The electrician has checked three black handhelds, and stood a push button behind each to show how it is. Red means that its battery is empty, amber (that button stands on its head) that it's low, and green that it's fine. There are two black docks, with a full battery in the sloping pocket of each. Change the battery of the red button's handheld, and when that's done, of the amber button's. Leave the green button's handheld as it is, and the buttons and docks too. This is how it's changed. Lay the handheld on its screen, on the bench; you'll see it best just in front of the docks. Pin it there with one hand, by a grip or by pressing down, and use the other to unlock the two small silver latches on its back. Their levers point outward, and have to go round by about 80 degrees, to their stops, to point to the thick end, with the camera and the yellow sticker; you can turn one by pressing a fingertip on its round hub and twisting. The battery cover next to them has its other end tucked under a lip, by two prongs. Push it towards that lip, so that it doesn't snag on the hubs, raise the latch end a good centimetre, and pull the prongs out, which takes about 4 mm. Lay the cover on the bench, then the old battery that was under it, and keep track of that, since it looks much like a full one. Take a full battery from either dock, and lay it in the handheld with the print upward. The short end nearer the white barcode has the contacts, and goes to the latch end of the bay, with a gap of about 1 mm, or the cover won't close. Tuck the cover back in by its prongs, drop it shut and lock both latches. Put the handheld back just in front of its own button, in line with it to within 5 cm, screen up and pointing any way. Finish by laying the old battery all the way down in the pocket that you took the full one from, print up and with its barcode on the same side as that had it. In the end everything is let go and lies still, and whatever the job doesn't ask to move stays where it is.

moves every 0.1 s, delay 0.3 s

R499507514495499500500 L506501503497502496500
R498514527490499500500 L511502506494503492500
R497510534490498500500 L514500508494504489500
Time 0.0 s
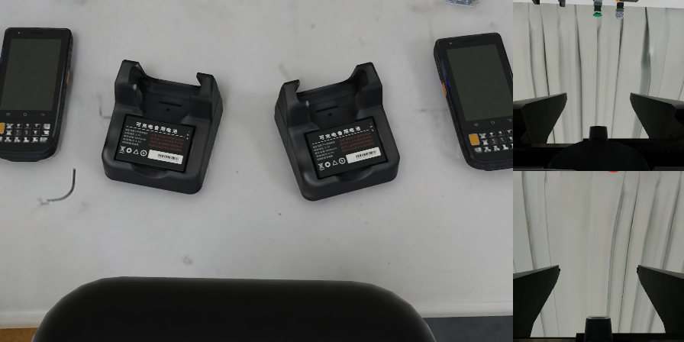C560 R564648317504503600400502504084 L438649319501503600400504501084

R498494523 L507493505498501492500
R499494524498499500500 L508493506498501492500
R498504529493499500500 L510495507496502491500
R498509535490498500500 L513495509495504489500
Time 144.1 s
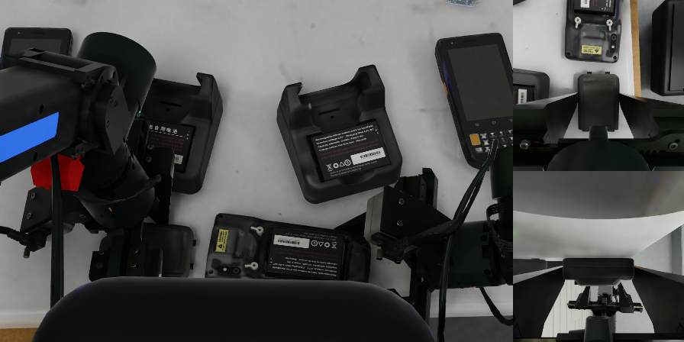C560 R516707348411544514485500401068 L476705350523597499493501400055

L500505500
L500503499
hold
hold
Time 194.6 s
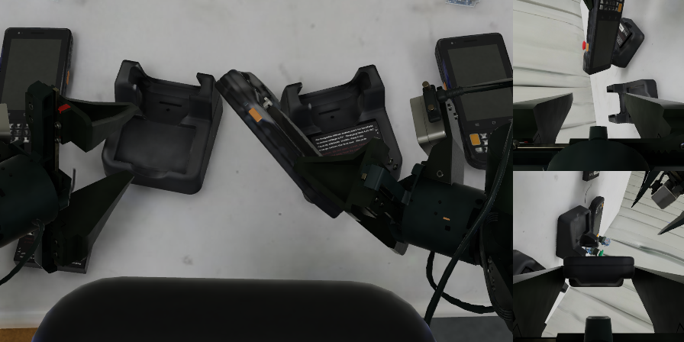C560 R509678355418529550462408491068 L473670358568535565486592464068

R480460507497501515490 L509497501503498495508
R481460506499500514490 L517495502505497490508
R482462504501498512490 L519493503506496489500
R485465501505495509490 L510493505504496493500
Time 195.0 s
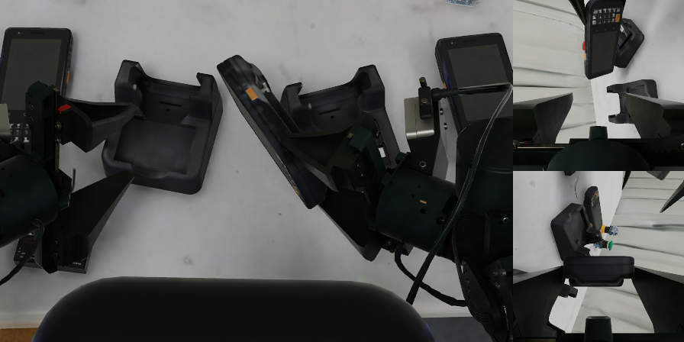C560 R505676358423530556473405514068 L474670358568533565488593465071

R485466500506494509490 L507494505504496494508
R485465501506494509490 L507496503503496494508
R484464501506494509490 L508497502503496495500
R484464501507494508490 L507496503503496495500
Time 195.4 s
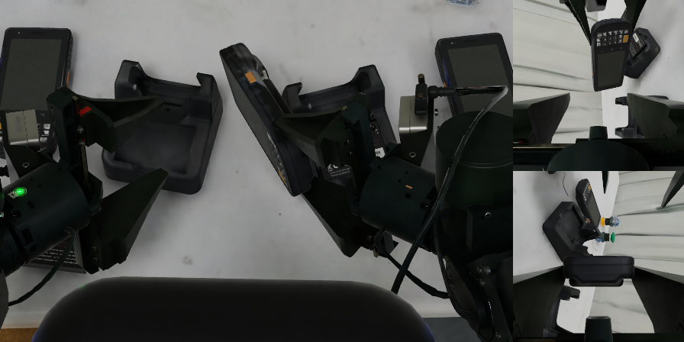C560 R504675360426531560480405525068 L480668358569522569499596471079

R484465500507493508490 L506497503503497495500
R484464500507493508490 L506498502502497495500
R485464500507493509490 L506497502503497496500
R485464500508493508490 L504498502502497497500
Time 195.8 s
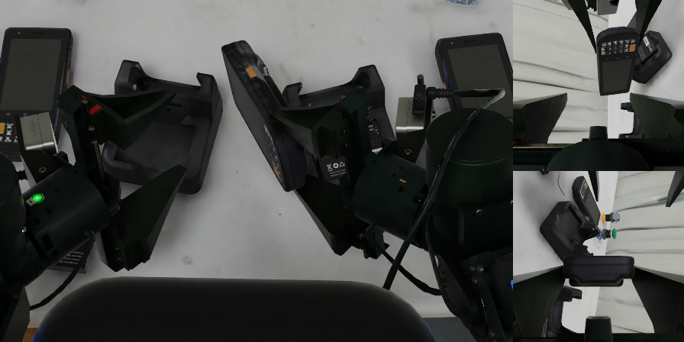C560 R503675361428532561484406530068 L483667359568515572506596474083

R486465499510492507490
R486465499511491506490
R486465498511490506490 L499502501
R486465498511490506490 L499502500
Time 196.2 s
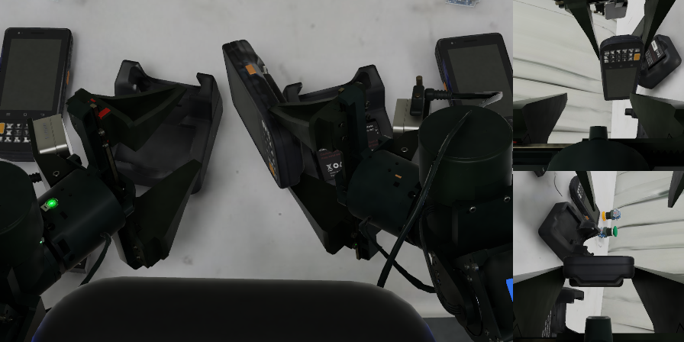C560 R502674361429532562487407534068 L485666359567510573511597477083

R488471497510491505490
R492482497506493503490
R495492497503496502490
R497497498
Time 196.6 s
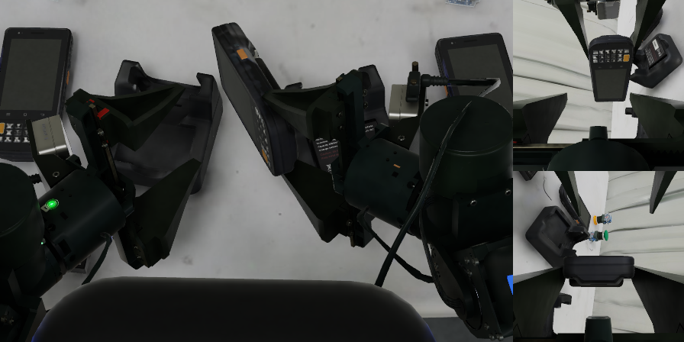C560 R500667362425525561490404527068 L485666359567510574511597477083

R499498499
hold
hold
hold
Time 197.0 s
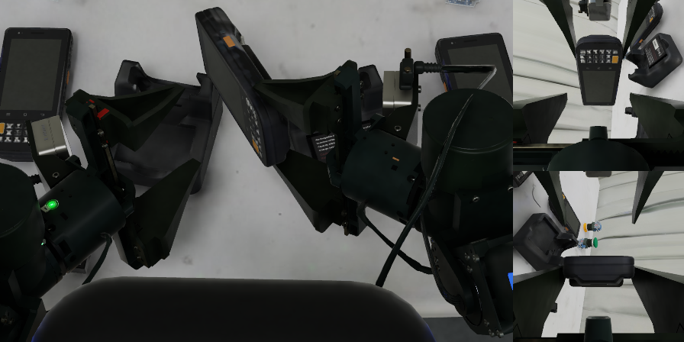C560 R499665361422522559491403524068 L485666359567510574511597477083

hold
L509501511500503500500
L516502520501504500500
L515503518500504500500
L514503512
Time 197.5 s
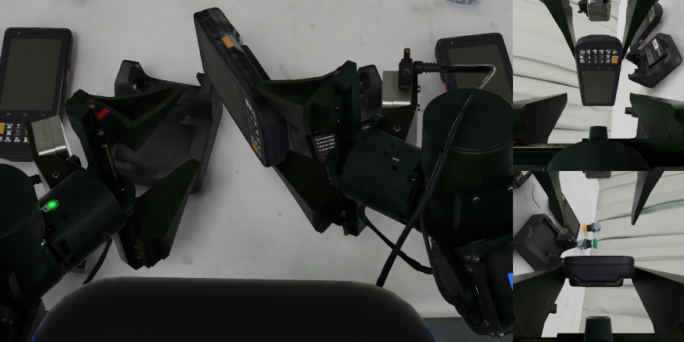C560 R499665361422522559491403524068 L486666361567510574511597477083

L513502511
L513502511
L508503509
L506502507
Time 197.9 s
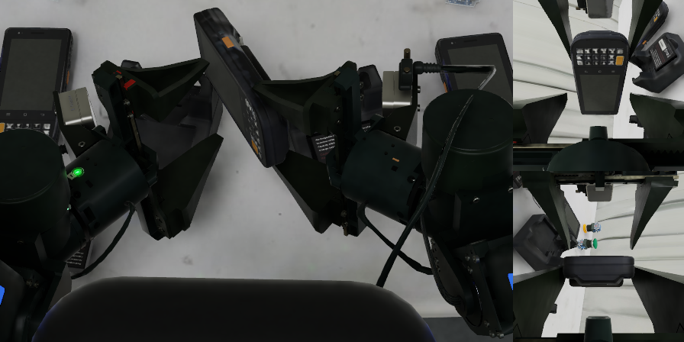C560 R499665361422522559491403524068 L491667367570509571510597478083

L506502507
L506502507
L505502506
L504501505
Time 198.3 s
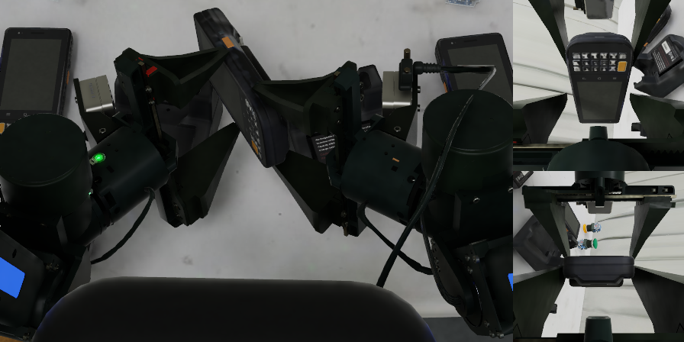C560 R499665361422522559491403524068 L494667370570509571510597477083

L504501505
L504502505
L503502504
L501501502
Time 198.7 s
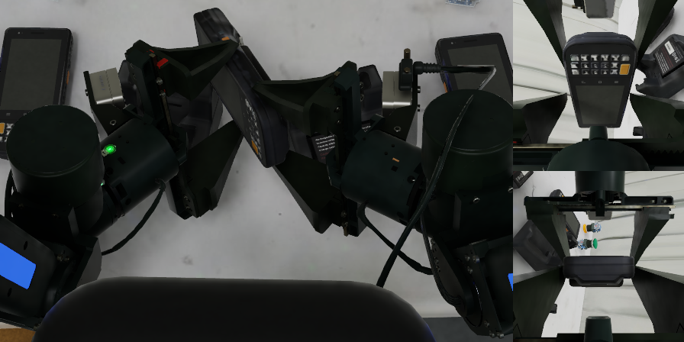C560 R499665361422522559491403524068 L496667371570509571510597477083

L500501501500500500460
L500501501500500500460
L500500501500500500460
L500500501500500500460
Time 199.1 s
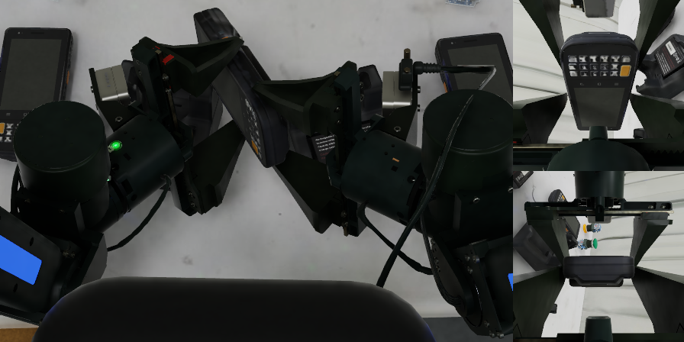C560 R499665361422522559491403524068 L496668372570510571510597477070

L500500501500500500460
L500500501500500500460
hold
hold
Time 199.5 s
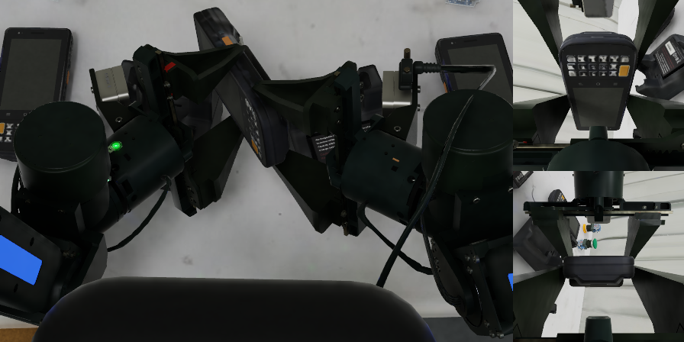C560 R499665361422522559491403524068 L496668372570510571510597477069

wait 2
R500500499499500500516
R500500499500500500516
R512498490499500500514
R524496481 L500496501
R523497483 L500495501
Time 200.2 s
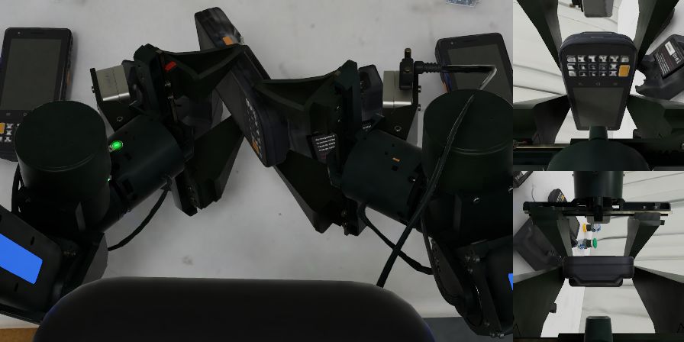C560 R499665361422521559491403523081 L496669372570511571510596475069

R525499484499502498500 L500495500
R530501482498503498500 L500496500
R525503485497503498500 L501496500
R527505489497508499500 L487498504502502506490
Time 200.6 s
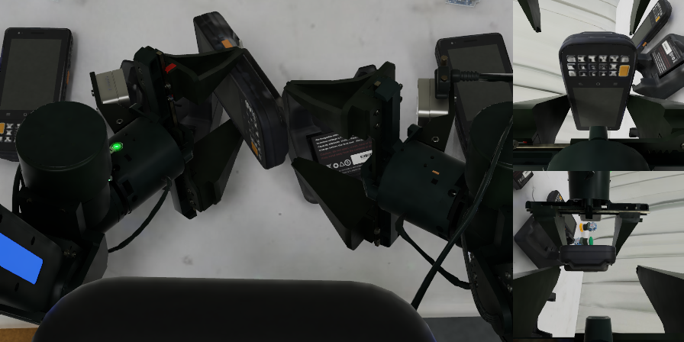C560 R507661355422520559492403522083 L496669372569511571510596475069

R532506489496512499500 L472500508501504513490
R530505493497512499500 L472501507500504513490
R531503494497513499500 L472503506500505514490
R535504492496515500500 L474506504499508516490
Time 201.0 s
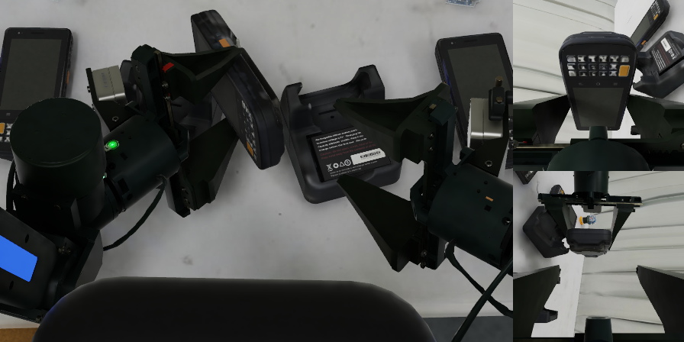C560 R517659350427520565493403522083 L492669373570515570503597476069

R531504494496513500500 L478504503498507513490
R531505493496513500500 L474504505499506514490
R535505491496514500500 L472505504498508516490
R531506492496513500500 L477504502499507513490
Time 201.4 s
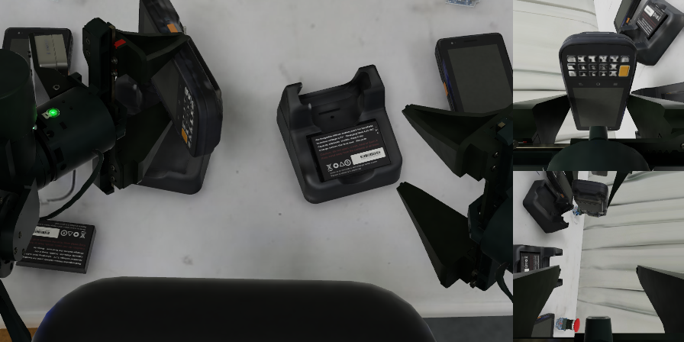C560 R529657348437519576497402522083 L479669377568528568485596476069

R531506492496513500500 L474504502499506514490
R535506491495515501500 L472505503498507515490
R531506493495513501500 L477502502498507512490
R532507492495513501500 L474503502498507513490
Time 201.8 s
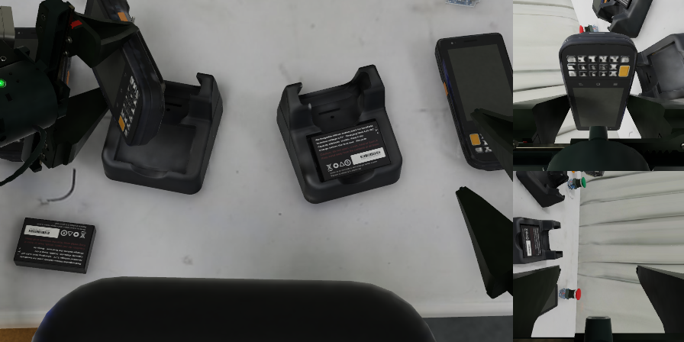C560 R540656346449519584500402521083 L469671380566541564466591476069

R536507490495514501500 L472506502497508515490
R530507491496513501500 L477506501498507512490
R515509495496507501500 L474506502498506513490
R506510497495503501500 L470506503497506515490
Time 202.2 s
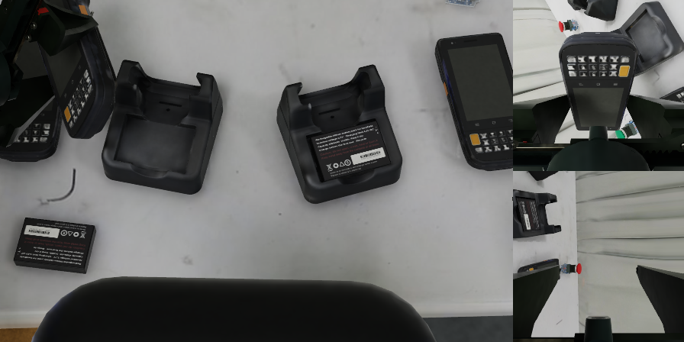C560 R552654344463518591504402521083 L458671383561553559448583479069

R503508498496502501500 L475504502497505512490
R502509498496502500500 L474505501497506513490
R502508499496502500500 L471507502497506514490
R503508499496502500500 L476505501497506512490
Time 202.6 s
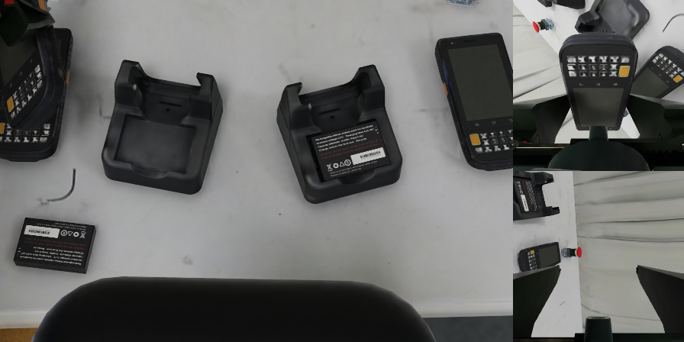C560 R556654343468519593505403522083 L445672385553564556433572481069

R502506499 L474505502497506513490
R501503499 L471506503497506514490
L476505502497505511490
L476508503497505513490
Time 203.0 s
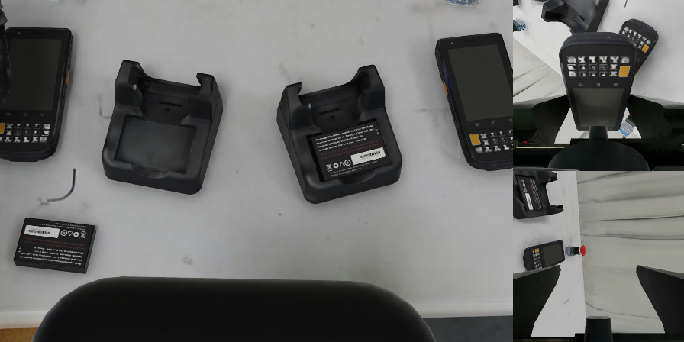C560 R556656343469522593506403525083 L434674388543574552420558484069

L473511506497506516490
L482510503497505511490
L483515504496505512490
L482520508496506515490
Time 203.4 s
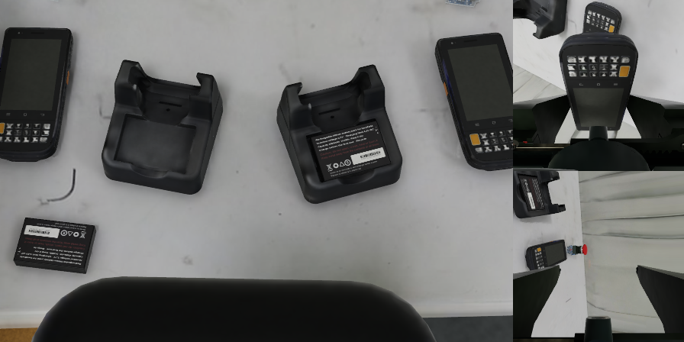C560 R556656343469522593506403525083 L423676392531581549409541489069

L483528513497506518490
L488533513497506518490
L496524510497505512490
L498524511498505511490
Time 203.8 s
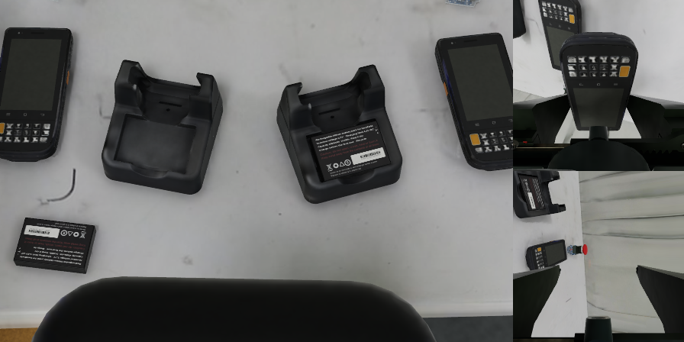C560 R556656343469522593506403525083 L414682396516587546402521494069

L496526511499504511490
L496525508498503510490
L499524502498501505490
L501519500
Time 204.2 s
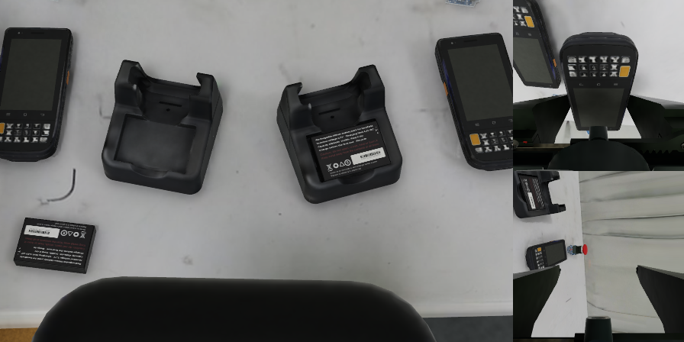C560 R556656343469522593506403525083 L412692401504589544400504500069

L502518500
L502519497
L503517496497500499490
L502512497
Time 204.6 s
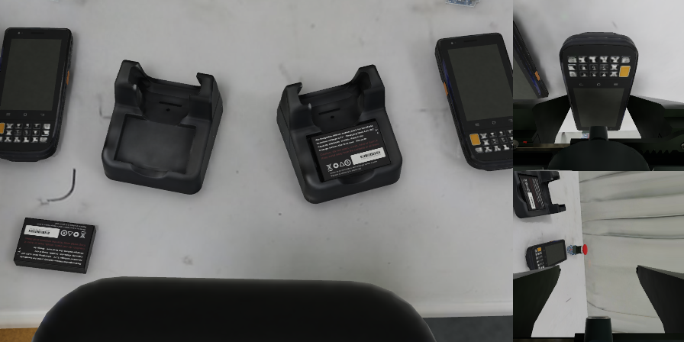C560 R556656343469522593506403525083 L411699402499589545400499501069

L502510497
L502509497
L502507498
L502509496
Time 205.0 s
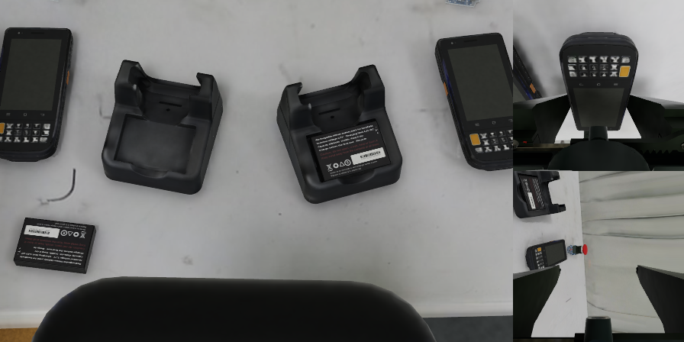C560 R556656343470522593506403525083 L411704402500590543400499501069

L503512495497500498490
L503511495
L502508495
L502504496
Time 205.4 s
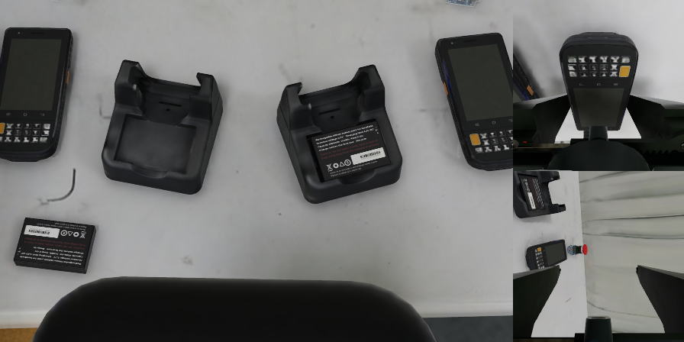C560 R556656343470522593506403525083 L411705402500590544400499502069

L502503497
L503504496
L503504496
L502503496
L502503497
L501502498
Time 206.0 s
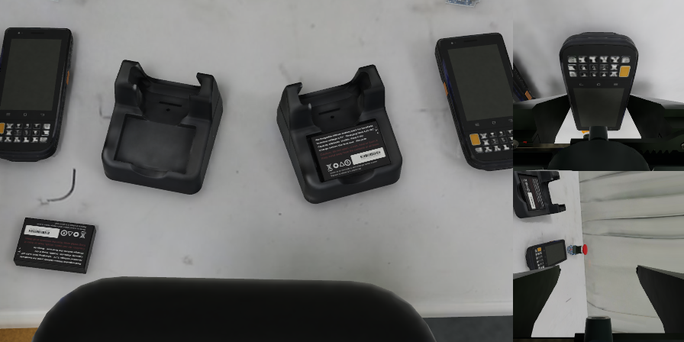C560 R556656343470522593506403525083 L411707402500590543400499502069

L501502498
L501502498
L501502499
L501502499
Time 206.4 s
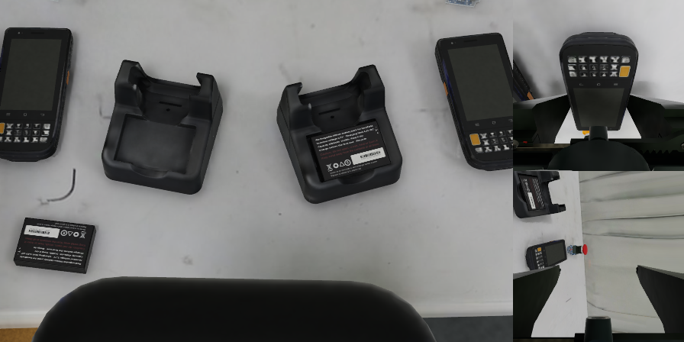C560 R556656343470522593506403525083 L411707402501590543400500502069

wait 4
L501500499500500500515
L501500499500500500515
L501484491500500500513
L500467484
L507461478501497500500
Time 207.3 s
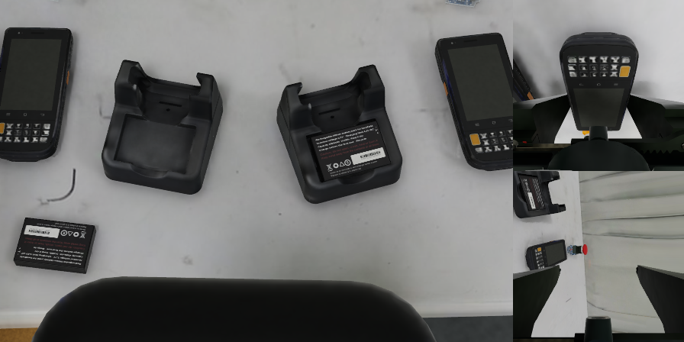C560 R556656343470522593506403525083 L412707401501591542400501502081

L514467474501494498500
L522482472500491497500
L524488474500489496500
L522490477501489497500
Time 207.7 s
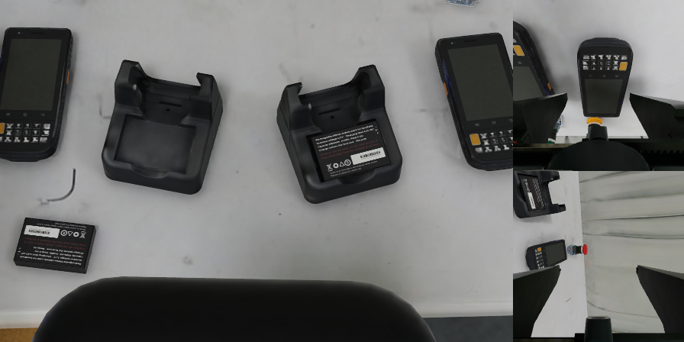C560 R556656343470522593506403525083 L415696393502591542400503499083

L521489478501489497500
L521489477501489497500
L521489478501489497500
L511492488501471489500
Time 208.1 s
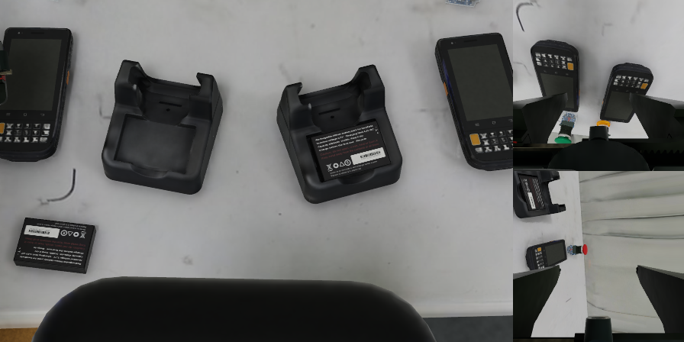C560 R556656343470522593506403525083 L426692383503591541401509487083

L501495497500454481500
L494498501500443475500
L493498500499440474500
L503502489494455484494
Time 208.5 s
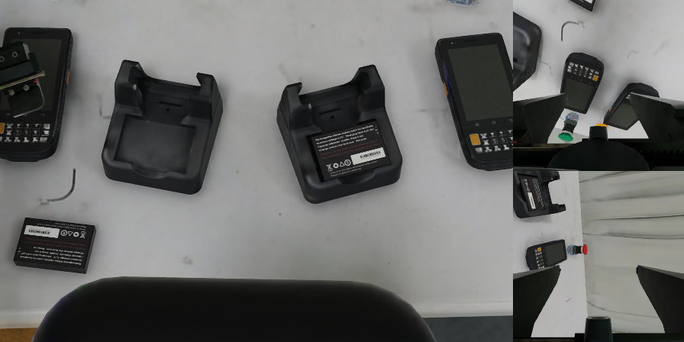C560 R556656343470522593506403525083 L433690378503591542412523458083

L513506477489471493494
L511506479490486499500
L510507477489489500493
L511509473487487501493
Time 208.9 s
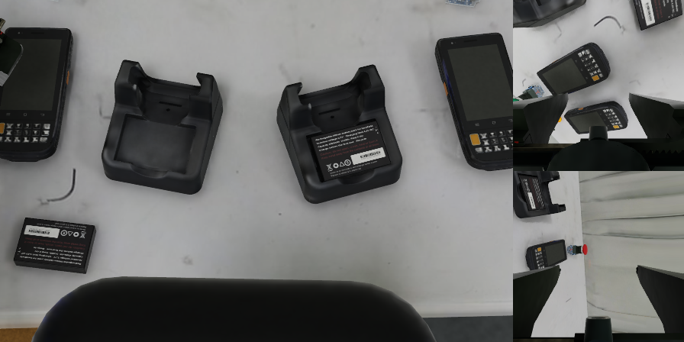C560 R556656343470522593506403525083 L436691374502593537456534417078

L508507478489490502500
L511507477489490501493
L511508476488489501494
L508507479489491502500
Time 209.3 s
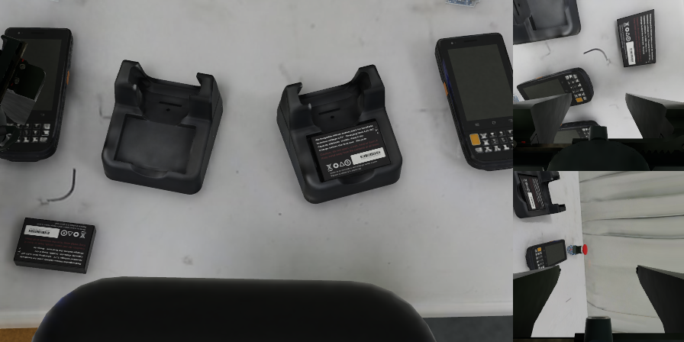C560 R556656343470522593506403525083 L443695366501597523467523408071

L508506480490492502493
L506504482491492502493
L507505482491492502500
L506504484493494501500
